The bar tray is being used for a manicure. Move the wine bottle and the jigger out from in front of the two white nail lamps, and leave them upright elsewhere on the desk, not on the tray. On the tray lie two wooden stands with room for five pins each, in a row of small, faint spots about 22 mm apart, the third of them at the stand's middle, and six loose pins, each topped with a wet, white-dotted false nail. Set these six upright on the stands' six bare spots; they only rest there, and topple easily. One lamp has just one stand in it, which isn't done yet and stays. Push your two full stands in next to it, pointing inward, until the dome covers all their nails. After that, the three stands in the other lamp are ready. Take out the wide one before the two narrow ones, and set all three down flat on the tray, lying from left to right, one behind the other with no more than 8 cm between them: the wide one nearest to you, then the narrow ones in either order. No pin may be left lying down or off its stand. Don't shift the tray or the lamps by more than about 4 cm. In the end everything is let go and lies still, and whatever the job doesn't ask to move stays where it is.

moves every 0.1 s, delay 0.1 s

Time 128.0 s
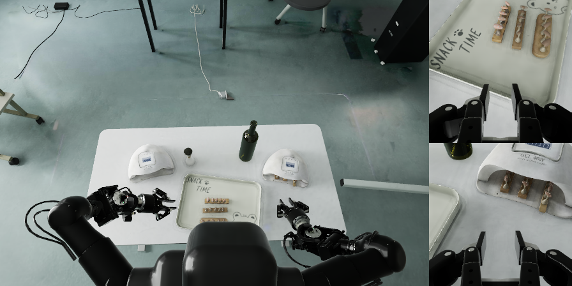C562 R578796330488568572599499517039e617702266 L454791324569571516477500597029e395690290

L496499499
hold
hold
hold
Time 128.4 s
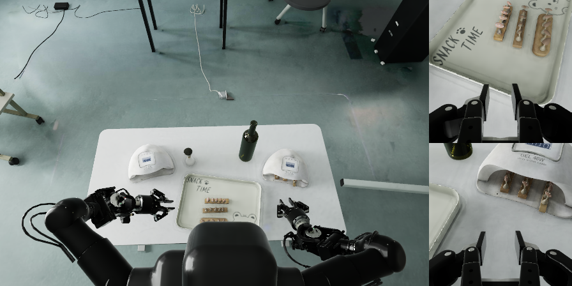C562 R578796330488568572599499517039e617702266 L453790324569570517475500597029e394690289

hold
hold
hold
hold
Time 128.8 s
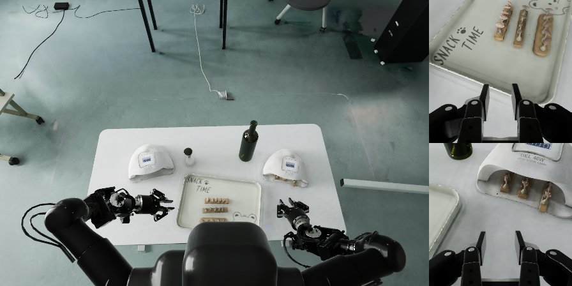C562 R578796330488568572599499517039e617702266 L453790324569570518475500597029e394690289

hold
hold
hold
hold
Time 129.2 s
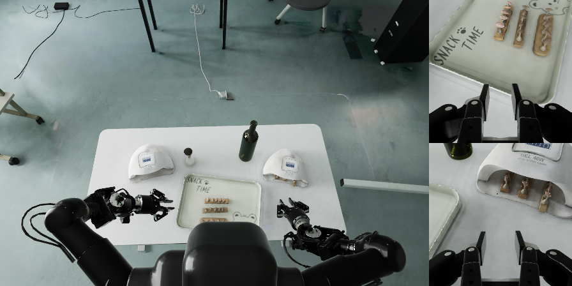C562 R578796330488568572599499517039e617702266 L453790324569570518475500597029e394690289

hold
hold
hold
hold
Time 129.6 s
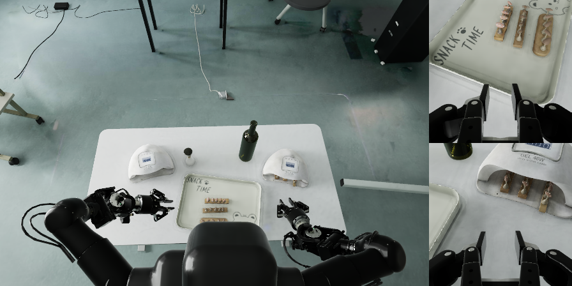C562 R578796330488568572599499517039e617702266 L453790324569570518475500597029e394690289

done
